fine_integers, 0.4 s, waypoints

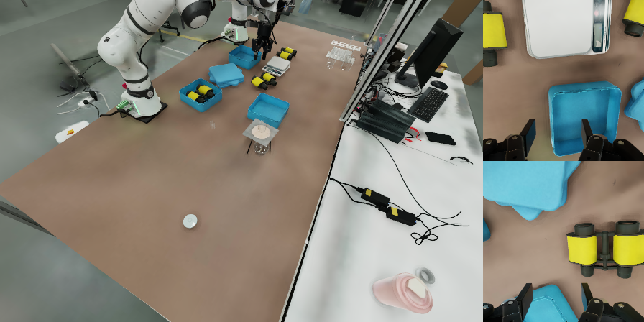R 409 9 186, 7 -28 -96, 46 86 -22, 62. L 317 355 209, -18 -21 -96, -8 -97 23, 56. Camera 828 -1101 776, -23 55 -80, 88 46 7
40872,863,18625,6860,28963,-3948,6221,31731,35537,20942,29034,-1456,-2546,5640

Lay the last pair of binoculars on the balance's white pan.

45230,-15795,23627,10843,27947,-4580,6248,26813,19682,18977,28950,-1437,-1412,5536
